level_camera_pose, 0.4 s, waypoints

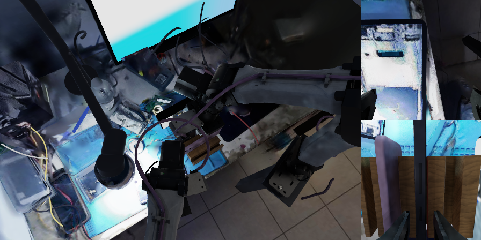R 50 679 223, -20 97 -14, -52 1 86, 22. L -26 717 40, -1 100 -1, 32 -1 -95, 89. Camera 762, 0 94 35, 100 0 0
R513670306480597486448501586022 L494679260499600499532499405089

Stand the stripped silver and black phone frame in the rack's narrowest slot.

R524640299469595492468497595022 L489679265494600497532499405090
